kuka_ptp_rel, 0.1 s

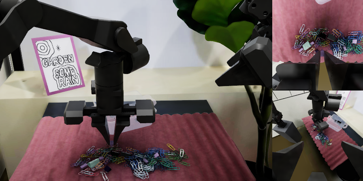R joints -8 45 67 -64 -7 -6, 136 -138 272, 42 61 -67, 82 -57 0, 86. L joints 4 110 87 -68 0 -40, 252 56 65, -1 1 -100, -9 -100 -1, 6. Camera -287 76 462, 88 -12 -45, -14 -99 0

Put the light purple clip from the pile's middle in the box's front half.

R: GRIP(86.0)
L: PTP_REL {A1 -0.04, A2 0.03, A3 -0.23, A4 0.23, A5 0.00, A6 -0.05}
L: GRIP(0.0)
